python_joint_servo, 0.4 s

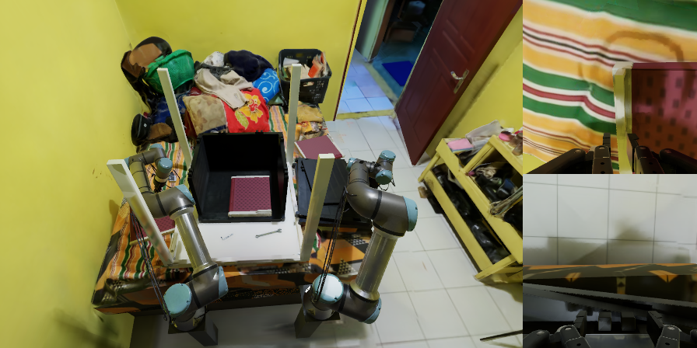R joints -116 -126 -80 -71 92 -117, 551 -711 77, -10 8 -99, -100 -3 9, 66. L joints -66 -159 -27 113 -113 103, 709 584 25, 8 46 -88, -96 -19 -19, 21. Camera -314 -10 1328, 65 -5 -76, -7 -100 0
right.servo_j([-2.021, -2.207, -1.388, -1.240, 1.601, -2.047])
right.gripper.move(0.066)
left.servo_j([-1.157, -2.782, -0.467, 1.965, -1.969, 1.806])
left.gripper.move(0.021)

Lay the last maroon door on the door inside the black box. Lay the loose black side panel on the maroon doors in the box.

right.servo_j([-2.017, -2.223, -1.417, -1.196, 1.600, -2.045])
left.servo_j([-1.157, -2.797, -0.488, 1.999, -1.968, 1.806])
